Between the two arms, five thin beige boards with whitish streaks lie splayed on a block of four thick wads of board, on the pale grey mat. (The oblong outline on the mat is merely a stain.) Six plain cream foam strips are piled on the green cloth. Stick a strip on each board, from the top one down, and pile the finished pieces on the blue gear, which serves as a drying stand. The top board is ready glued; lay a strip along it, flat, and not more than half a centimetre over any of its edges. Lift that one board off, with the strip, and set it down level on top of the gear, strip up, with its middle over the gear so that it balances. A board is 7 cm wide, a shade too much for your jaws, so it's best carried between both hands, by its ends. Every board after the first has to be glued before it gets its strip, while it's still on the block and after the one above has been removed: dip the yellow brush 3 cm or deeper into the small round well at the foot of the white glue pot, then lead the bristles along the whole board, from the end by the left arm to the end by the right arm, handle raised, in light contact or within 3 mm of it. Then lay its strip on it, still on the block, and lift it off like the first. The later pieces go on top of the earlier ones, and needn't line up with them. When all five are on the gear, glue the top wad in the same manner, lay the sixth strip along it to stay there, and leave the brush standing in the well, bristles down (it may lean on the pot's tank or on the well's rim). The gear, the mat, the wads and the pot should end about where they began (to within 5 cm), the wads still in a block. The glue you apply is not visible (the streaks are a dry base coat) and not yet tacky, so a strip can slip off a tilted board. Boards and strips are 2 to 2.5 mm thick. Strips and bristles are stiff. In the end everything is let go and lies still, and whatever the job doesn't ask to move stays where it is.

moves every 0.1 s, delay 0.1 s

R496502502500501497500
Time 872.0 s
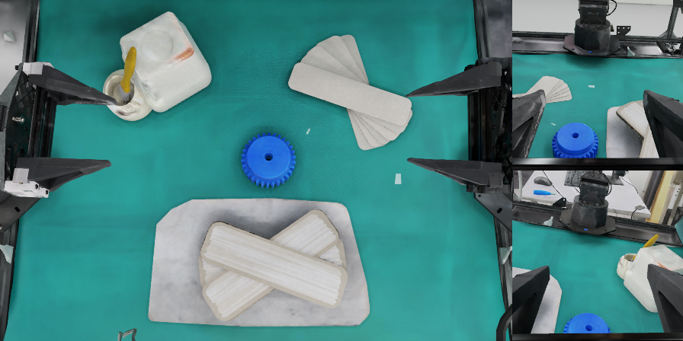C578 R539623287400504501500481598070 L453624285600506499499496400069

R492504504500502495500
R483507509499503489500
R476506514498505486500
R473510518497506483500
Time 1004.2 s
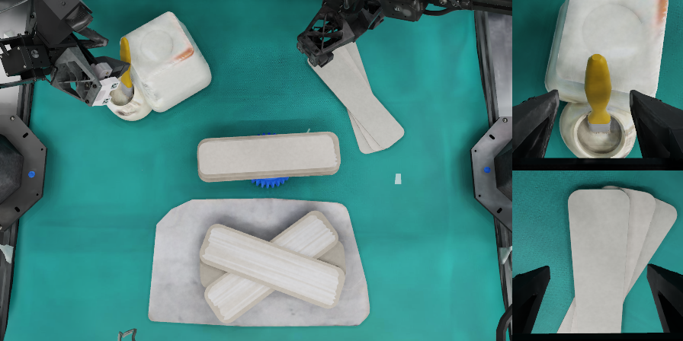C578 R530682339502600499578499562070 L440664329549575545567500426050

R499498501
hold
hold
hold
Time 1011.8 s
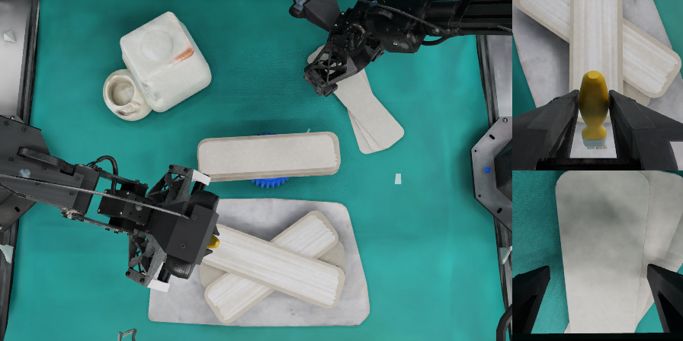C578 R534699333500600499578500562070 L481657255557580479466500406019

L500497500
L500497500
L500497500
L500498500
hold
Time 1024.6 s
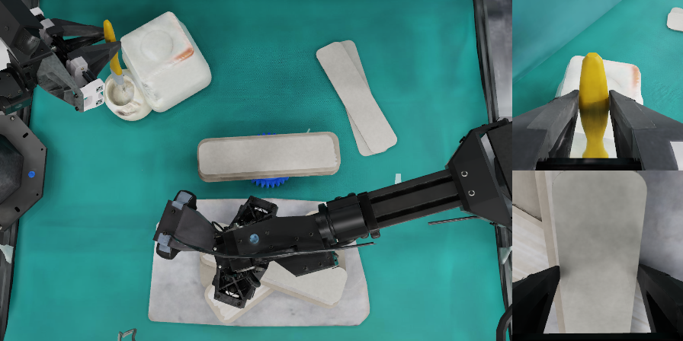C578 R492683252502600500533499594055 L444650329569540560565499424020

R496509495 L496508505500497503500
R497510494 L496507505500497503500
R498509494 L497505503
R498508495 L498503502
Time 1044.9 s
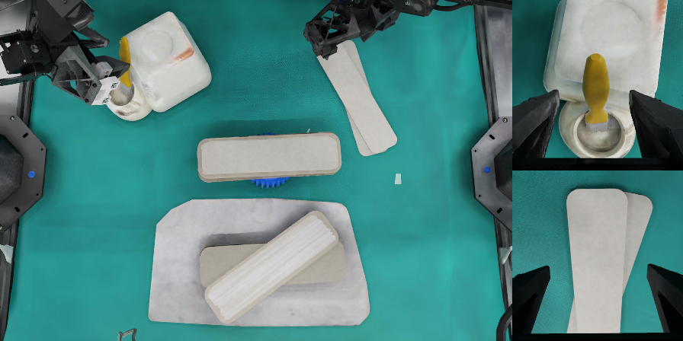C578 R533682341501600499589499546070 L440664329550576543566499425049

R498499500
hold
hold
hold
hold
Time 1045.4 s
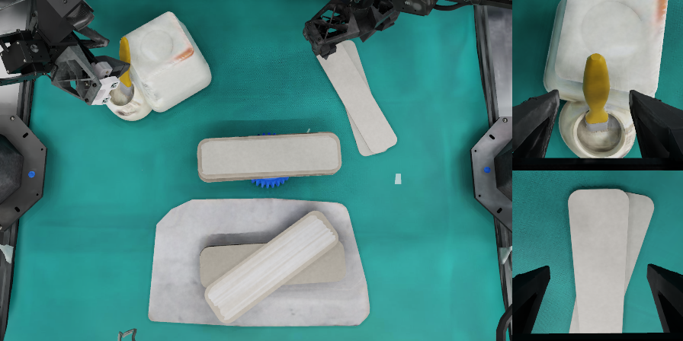C578 R533682341501600499589500545070 L440664329550576543566499425049

hold
R501504497 L502502501501499500491
R502509494 L504504502501497500491
R505520487500499500500 L506508504502496501494
R508531480 L509511504502496502500
R507532480 L508510503502498502500
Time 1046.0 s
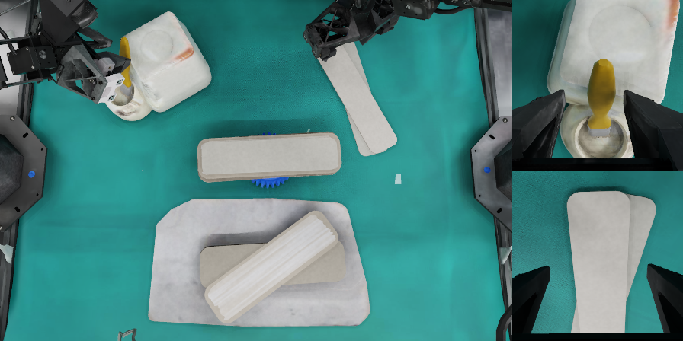C578 R534687340499600500590501544070 L441667331546575547571500430040

R507530482499498498500 L507506503502499501500
R505525489 L506501501
R504523492 L505499500
R504520493 L504498499
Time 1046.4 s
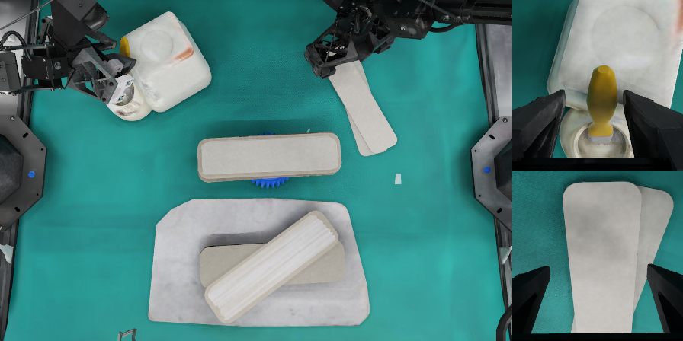C578 R534695337500600500589500545070 L442669332544575549572502431040

R504517493 L504498499
R504512493 L504498499501500500471
R504508493 L504498499501500500471
R504506494 L503498500500501500483
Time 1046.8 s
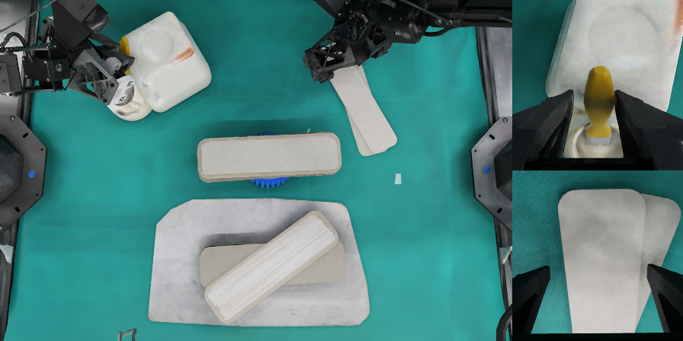C578 R534698337500600500590500545070 L442669332544575549572503431020

R504505493 L501498501500500500492
R504505493 L501498502500500499492
R503503495 L501499501500500499492
R502502497 L500496501
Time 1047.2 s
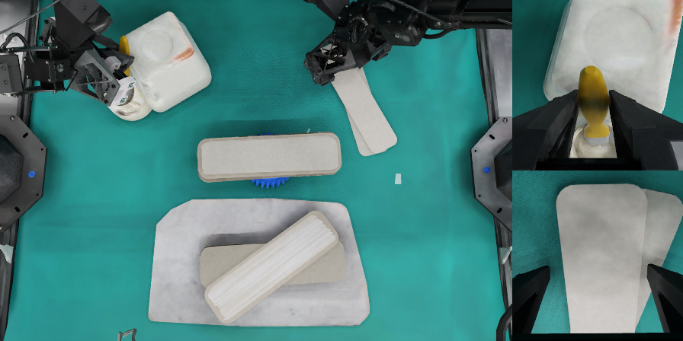C578 R535699336500600500589500545070 L443668332545575549572502430020

R502502497 L500493501
R501501498 L500479501
R501501498 L500467501
R501501498 L500459500
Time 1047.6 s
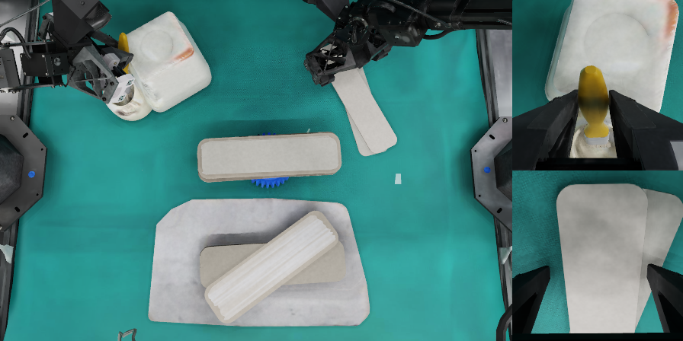C578 R535699336500600500589500546070 L443663332545575548571503430020

R501501498 L500457499
R501501498 L500467498
R501501498 L505475485
R501501498 L509480473500501500490
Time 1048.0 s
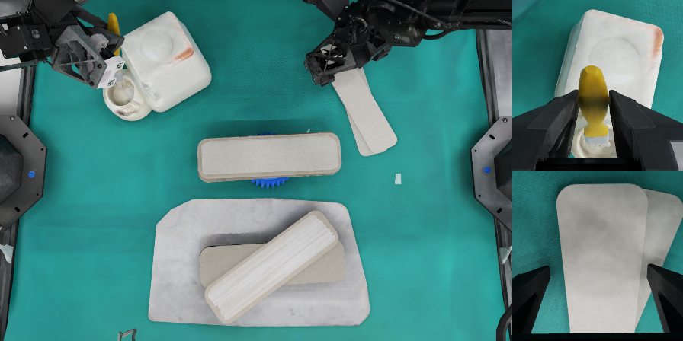C578 R535699336500600500589500546070 L443651331544575549573502432020

R501501498 L509485475
R501501498 L509493473501503500490
R501501498 L510497470500502500490
R501501498 L514499460500503500490
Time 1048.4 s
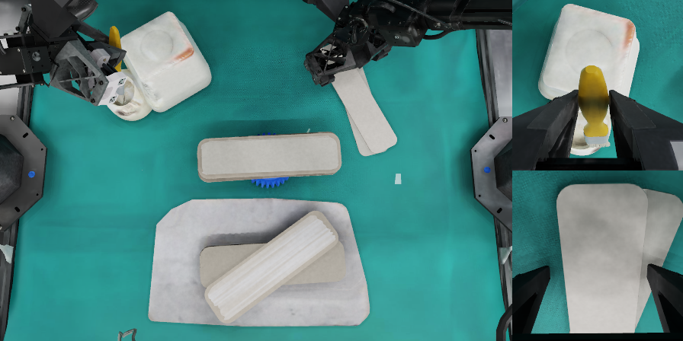C578 R535699336500600500589500546070 L447648321545576548572501431020

R501501498 L511500470501503501490
R501501498 L510500471501503501490
R501501498 L510501469
R501501498 L513502461500504501490
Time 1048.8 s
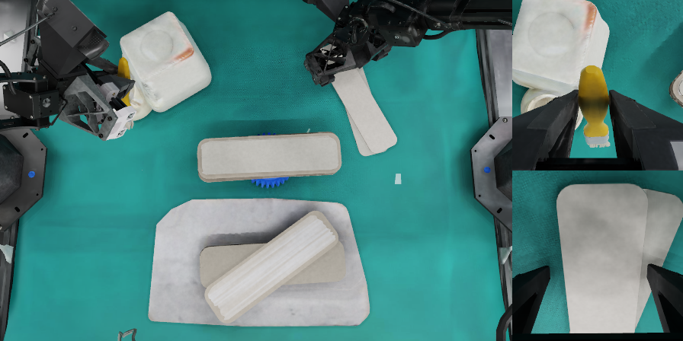C578 R535699336500600500589500546070 L451648310545576547571501430020

R501501498 L510501470501504501490
R501501498 L510501471
R501501498 L511501468501502501490
R501501498 L513502461501503501490
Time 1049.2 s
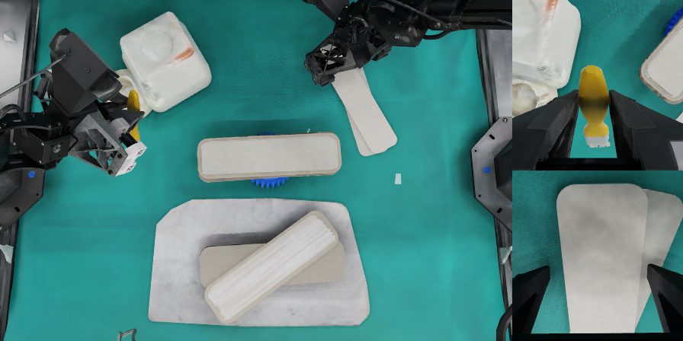C578 R535699336500600500589500546070 L454649298545576546569502428020

R501501498 L509501470501503501490
R501501498 L509500471
R501501498 L511500468500502500490
R501501498 L512501462
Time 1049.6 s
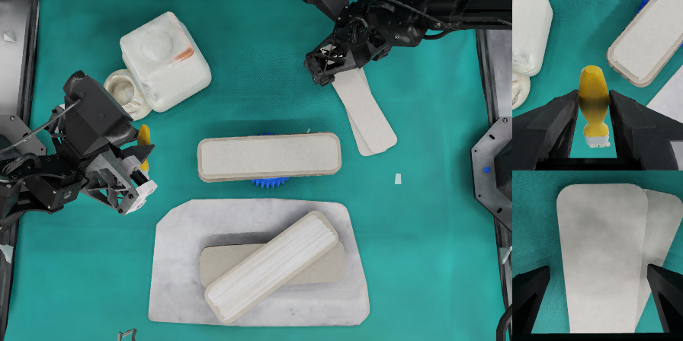C578 R535699336500600500589500546070 L459650285546577544568502426020

R501501498 L509500470
R501501498 L509500471501503500490
R501501498 L510500468
R501501498 L512500462500503500490
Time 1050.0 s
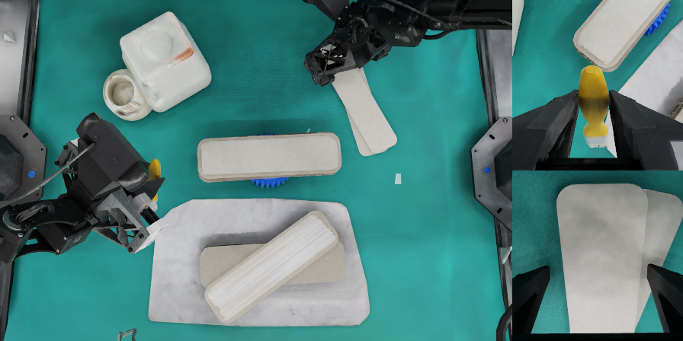C578 R535699336500600500589500546070 L462651275547577543566502425020

R501501498 L509500470
R501501498 L508500471
R501501498 L510500468500501501490
R501501498 L511501461
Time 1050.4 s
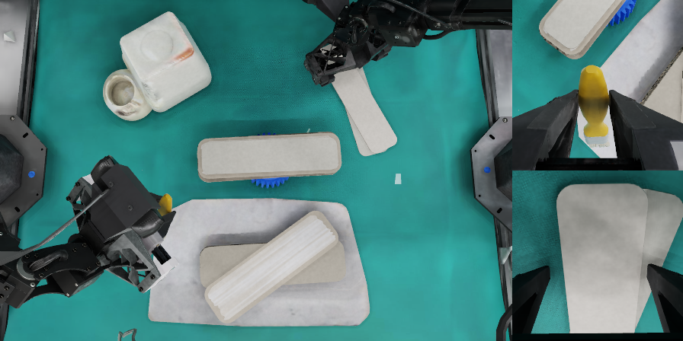C578 R535699336500600500589500546070 L466652264547577542565502424020

R501501498 L507500470500502500490
R501501498 L507499471
R501501498 L510499468500502500490
R501501498 L511499461
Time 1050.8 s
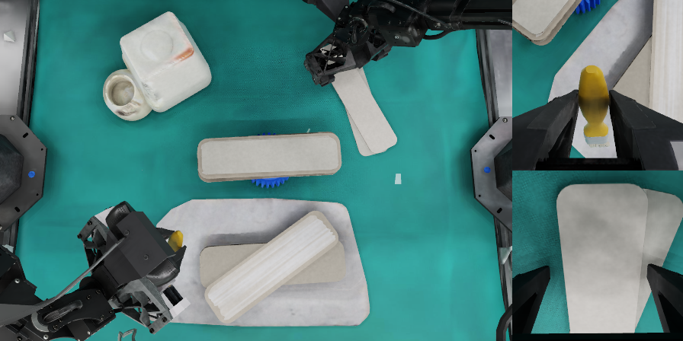C578 R535699336500600500589500546070 L470653252547578542563503423020

R501501498 L507499470
R501501498 L507499471500502500490
R501501498 L510498467499502500490
R501501498 L510498464
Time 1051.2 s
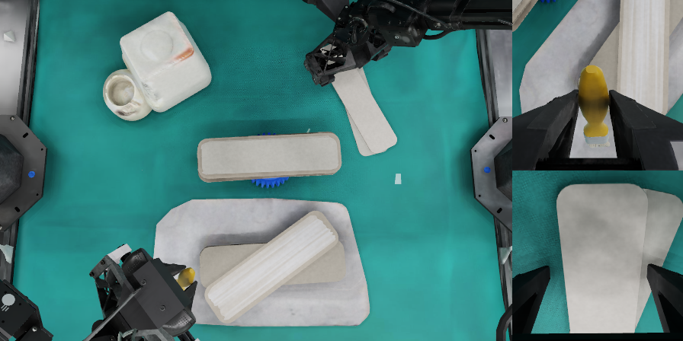C578 R535699336500600500589500546070 L474654241548578541562503422020

R501501498 L506497473
R501501498 L508498480499502500490
R501501498 L512498484
R501501498 L512498487
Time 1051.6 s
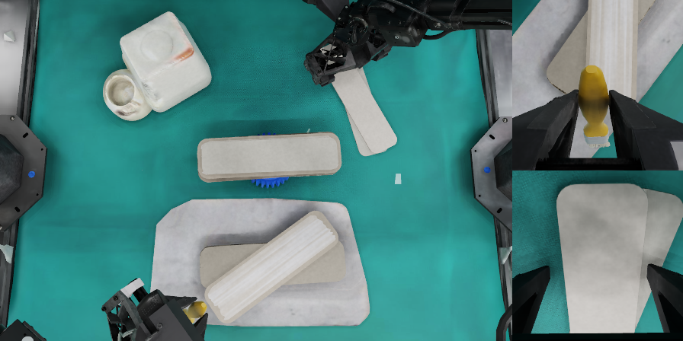C578 R535699336500600500589500546070 L479656231548579539561502420020

R501501498 L511498497
R501501498 L509497504
R501501498 L508497507
R501501498 L509496508
